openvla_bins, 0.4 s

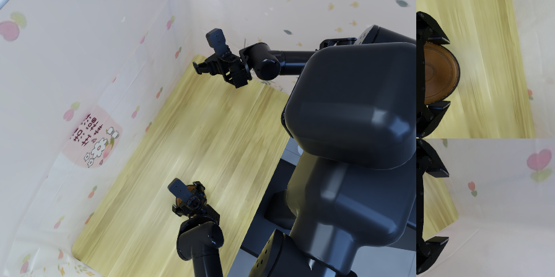R -11 -313 1001, -48 -46 74, 80 -57 16, 106. L -91 216 1021, -39 -10 92, 67 -71 21, 104. Camera 1087, 0 -28 -96

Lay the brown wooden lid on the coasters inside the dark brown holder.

128 128 128 128 128 128 255 128 128 128 129 127 128 255
